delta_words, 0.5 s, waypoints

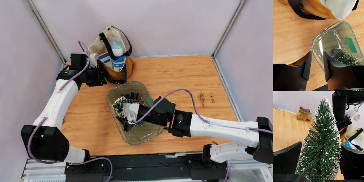R -75 575 301, -95 8 30, 22 -53 82, 87. L -192 659 494, 32 72 62, 94 -30 -13, 30. Camera 872, -1 83 55, 100 2 0

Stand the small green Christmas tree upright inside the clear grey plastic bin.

R right 43 up 94 near 63 tipleft 4 open 1 L right 0 tipaway 0 open 1
